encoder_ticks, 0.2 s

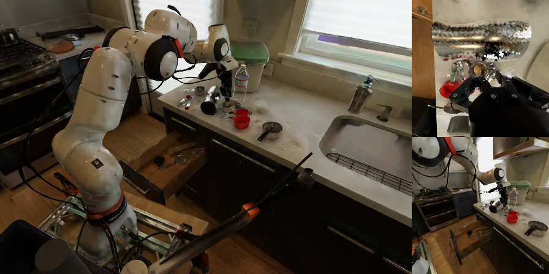R joints -18 32 10 -85 -19 121 83, 708 -171 60, 4 -20 -98, 99 10 2, 33. Camera -264 -474 651, 70 31 -65, 41 -91 0
1839,2414,2163,1079,1829,3423,2996,33

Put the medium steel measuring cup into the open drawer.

1840,2417,2163,1086,1829,3412,3001,34
